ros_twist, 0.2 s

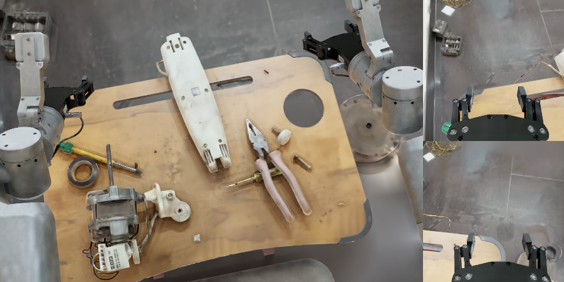R 559 -250 134, 79 8 -61, 11 -99 0, 69. L 554 230 128, 73 -12 -67, -15 -99 1, 64. Camera 145 47 991, 28 -6 -96, -19 -98 0

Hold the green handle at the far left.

right_twist: {linear: {x: 0.000, y: 0.000, z: 0.000}, angular: {x: 0.00, y: 0.00, z: 0.00}}
right_gripper: {position: 0.069}
left_twist: {linear: {x: -0.025, y: 0.031, z: -0.026}, angular: {x: 0.08, y: 0.66, z: 0.08}}
left_gripper: {position: 0.054}
